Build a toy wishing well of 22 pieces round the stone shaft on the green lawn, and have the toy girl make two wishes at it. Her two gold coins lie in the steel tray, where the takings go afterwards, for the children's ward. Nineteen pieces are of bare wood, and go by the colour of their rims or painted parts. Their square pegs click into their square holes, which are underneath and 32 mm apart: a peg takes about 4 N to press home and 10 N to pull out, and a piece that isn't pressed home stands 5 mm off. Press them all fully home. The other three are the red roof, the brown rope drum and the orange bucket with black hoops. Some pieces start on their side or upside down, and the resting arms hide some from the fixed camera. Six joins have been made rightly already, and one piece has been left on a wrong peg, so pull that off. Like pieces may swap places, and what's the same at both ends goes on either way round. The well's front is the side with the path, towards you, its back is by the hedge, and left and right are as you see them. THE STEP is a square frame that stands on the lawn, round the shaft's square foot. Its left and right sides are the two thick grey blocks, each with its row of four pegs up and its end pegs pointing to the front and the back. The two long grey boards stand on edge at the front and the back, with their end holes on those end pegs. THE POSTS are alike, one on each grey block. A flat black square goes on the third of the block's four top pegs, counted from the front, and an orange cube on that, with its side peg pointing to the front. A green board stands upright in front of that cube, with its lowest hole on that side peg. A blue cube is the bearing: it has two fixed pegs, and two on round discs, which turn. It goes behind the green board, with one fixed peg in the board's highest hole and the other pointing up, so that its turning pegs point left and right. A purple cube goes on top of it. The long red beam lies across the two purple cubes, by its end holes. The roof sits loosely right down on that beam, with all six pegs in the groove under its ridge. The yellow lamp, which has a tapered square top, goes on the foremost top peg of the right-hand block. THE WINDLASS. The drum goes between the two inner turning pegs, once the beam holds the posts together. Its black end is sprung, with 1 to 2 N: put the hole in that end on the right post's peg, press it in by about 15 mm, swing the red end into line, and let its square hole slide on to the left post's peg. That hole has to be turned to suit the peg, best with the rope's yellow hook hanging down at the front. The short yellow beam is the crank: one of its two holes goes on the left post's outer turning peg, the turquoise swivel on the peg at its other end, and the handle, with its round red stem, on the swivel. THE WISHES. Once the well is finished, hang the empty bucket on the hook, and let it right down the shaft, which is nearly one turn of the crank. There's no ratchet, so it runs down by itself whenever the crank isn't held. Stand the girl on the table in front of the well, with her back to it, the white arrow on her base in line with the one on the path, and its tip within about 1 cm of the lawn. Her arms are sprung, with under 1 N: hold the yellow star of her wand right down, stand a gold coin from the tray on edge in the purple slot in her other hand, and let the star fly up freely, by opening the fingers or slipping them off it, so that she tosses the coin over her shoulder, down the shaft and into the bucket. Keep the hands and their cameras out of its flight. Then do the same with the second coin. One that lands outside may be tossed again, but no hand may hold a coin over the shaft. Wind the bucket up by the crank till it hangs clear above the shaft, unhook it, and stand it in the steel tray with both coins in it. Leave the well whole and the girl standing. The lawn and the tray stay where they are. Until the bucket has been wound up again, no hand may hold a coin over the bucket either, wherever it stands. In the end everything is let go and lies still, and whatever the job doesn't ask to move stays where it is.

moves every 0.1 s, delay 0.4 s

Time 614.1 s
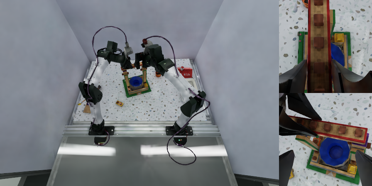C559 R498651401444538574583519553085 L482668411581553524528501404032

L503492500502501498490
L502492500502501498490
L501492500502501498490
L501492500502501498490
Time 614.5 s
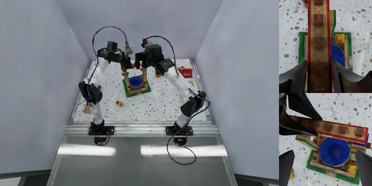C559 R498651401444538574583519553085 L482668411581553525528501404032

L502492500502501498490
L502492500502501498490
L502492500502501498490
L502492500502501498490
L502492500502501498490
L502492500502501498490
L502492500502501498490
L502492500502501498490
L502492500502501498490
L502492500502501498490
L502493500502501498490
L502494500
L501495500
L501496500
L500496500
L500496500
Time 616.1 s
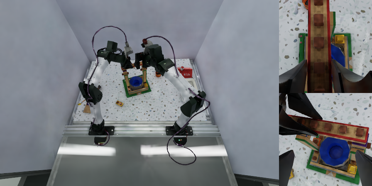C559 R498651401444538574583519553085 L483667411582552525528501404032

L500496500
L500496500
L500496500
L500497500
L503495501502501500490
L506494501503501501490
L506495502503501501490
L504502503
L504509502499501503490
L503511501498501503490
L502516501496500503490
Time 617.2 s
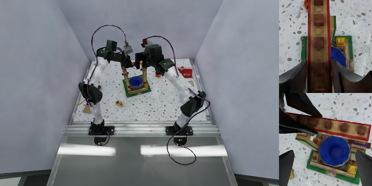C559 R498651401444538574583519553085 L483664412583550526528504404032

L500523501494500503490
L500524500494500504490
L500524500494500504490
L500524500494500504490
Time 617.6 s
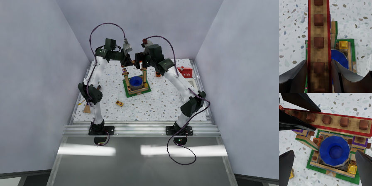C559 R498651401444538574583519553085 L483660412583548528528507404032

L500524500494500504490
L500524500494500504490
L500523501494500503490
L500521501495500503490
L501517502496500503490
L501512502
L501509503
L501507503
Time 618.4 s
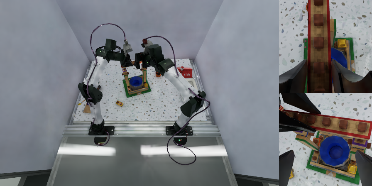C559 R498651401444538574583519553085 L483662412583549526527505404032

L501505503
L501503503
L501502503
L501503503
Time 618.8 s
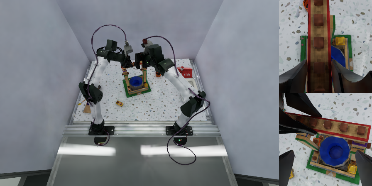C559 R498651401444538574583519553085 L483665411582551525527503404032

L501502503
L501501503
L501501503
L501501503
L501501503
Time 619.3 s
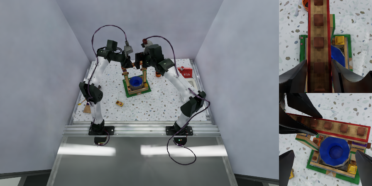C559 R498651401444538574583519553085 L483666411582552524527502404032

L500500503
L500501503
L501501503
L501501503
L501501503
L500500503
L500501503
L501501503
L501501503
L501501503
L501500503
L500500503
L500500503
L500499503
L500499503
L500499503
L501502503500499500490
L503505503499500499490
L502507504
L502509505498500500490
L502511505
L503512505
L502511504498499500490
L501512504497499500490
L499516503496498502490
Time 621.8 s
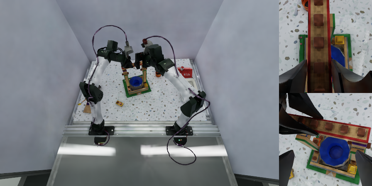C559 R498651401444538574583519553085 L483667412582552523527501404032

L497521502494498503490
L497520502494498503490
L497520502494498503490
L497519502494498503490
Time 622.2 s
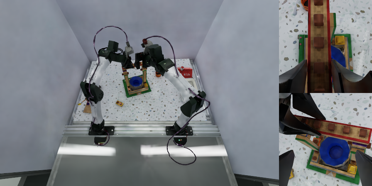C559 R498651401444538574583519553085 L484668412582552523526501404032

L497519502494498503490
L498519502494498503490
L498519502494498503490
L497519502494498503490
L497519503494498503490
L497519503494498503490
L498519502494498503490
L497519502494498503490
L497519502494498503490
L497519502494498503490
L497519502494498503490
L497519502494498503490
L497518499493498503490
L497515495493498502490
L497509492493498502490
L497509489493498502490
L497508487492498502490
L497507485492499502490
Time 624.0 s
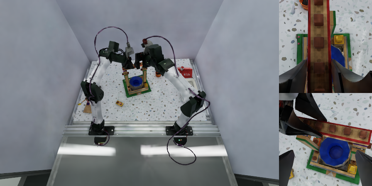C559 R498651401444538574583519553085 L484670412582553521526499403032

L497506485492499502490
L497506484491499502490
L497506484491499502490
L497506485492499502490
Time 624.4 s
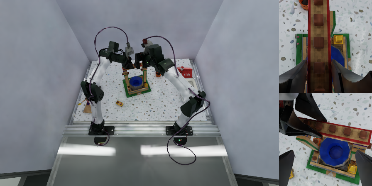C559 R498651401444538574583519553085 L484670412582553521526498404032

L497506485492499502490
L497506485492499502490
L497506485492499502490
L497506485492499502490
L497506485492499502490
L497506485492499502490
L497506485492499502490
L497506485492499502490
L497506485492499502490
L497506485492499502490
R506505506499500494500 L497506485492499502490
R512510513498501489500 L497506485492499502490
R515511526498501483500 L497506485492499502490
R517514538498501479500 L497506485493499502490
R514518545499502479500 L497505485492499502490
R512522546500502481500 L497506485492499502490
R508526533500501486500 L497506485492499502490
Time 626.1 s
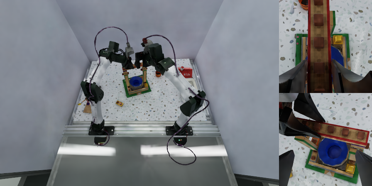C559 R499650403445539574583517553085 L484670412582553521526498404032

R504525522501501492500 L497506485492499502490
R504526508499500494460 L497506485492499502490
R503526501498500496460 L497506485492499502490
R504515499500500497460 L497506485492499502490
